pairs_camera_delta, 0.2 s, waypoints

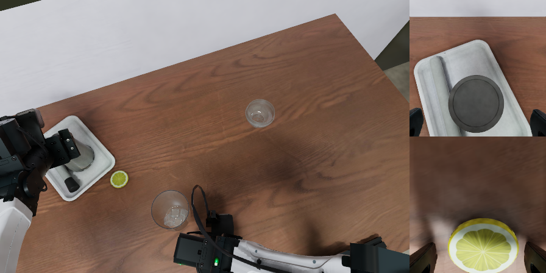R 38 304 681, -2 38 93, 100 -3 3, 69. L -368 16 638, -25 -31 92, 93 -33 14, 87. Camera 760, 0 -40 -91

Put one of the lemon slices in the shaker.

R: position x=+6 y=+1 z=+4 rotation rx=+0.2 ry=+0.8 rz=-0.3 grip=-7 | L: position x=+0 y=+2 z=+3 rotation rx=-0.4 ry=+0.1 rz=-0.1 grip=+1
